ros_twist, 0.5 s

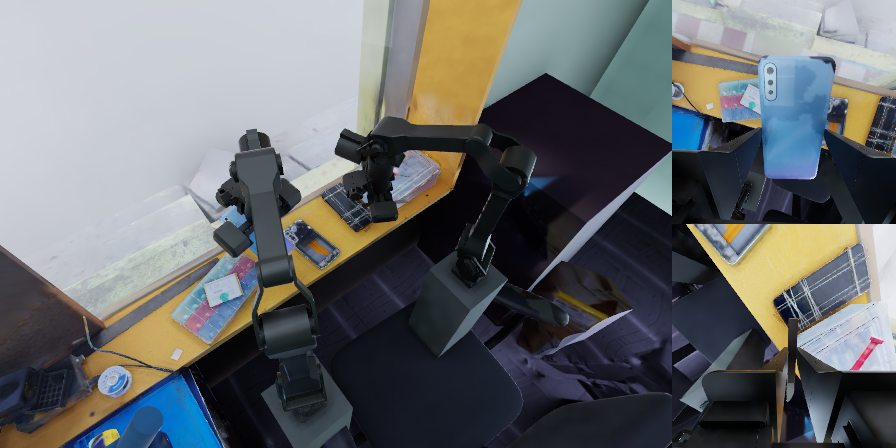R 259 -155 103, 7 -9 -99, 86 -51 10, 8. L 292 157 209, 26 9 -96, 25 -97 -2, 72. Camera -184 313 903, 46 -35 -82, -60 -80 0

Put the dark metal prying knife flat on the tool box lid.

right_twist: {linear: {x: 0.141, y: -0.228, z: -0.008}, angular: {x: -0.28, y: -0.43, z: -0.34}}
right_gripper: {position: 0.002}
left_twist: {linear: {x: 0.001, y: -0.210, z: -0.158}, angular: {x: -0.10, y: 0.30, z: -0.13}}
left_gripper: {position: 0.069}
